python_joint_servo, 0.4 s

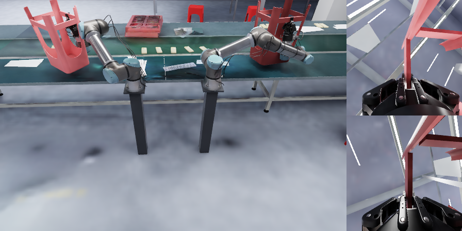R joints 8 -21 44 -297 -81 7, 265 -913 1183, 14 10 99, 95 26 -16, 18. L joints 126 -30 64 -297 -78 12, 398 824 1191, -2 23 97, -75 64 -17, 18. Camera -1540 59 1745, 77 -3 -64, -4 -100 0
right.servo_j([0.147, -0.373, 0.761, -5.179, -1.419, 0.131])
right.gripper.move(0.018)
left.servo_j([2.198, -0.531, 1.118, -5.180, -1.369, 0.217])
left.gripper.move(0.018)

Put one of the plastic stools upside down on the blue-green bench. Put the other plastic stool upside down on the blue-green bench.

right.servo_j([0.129, -0.348, 0.770, -5.224, -1.424, 0.152])
right.gripper.move(0.000)
left.servo_j([2.184, -0.471, 1.076, -5.217, -1.375, 0.274])
left.gripper.move(0.000)
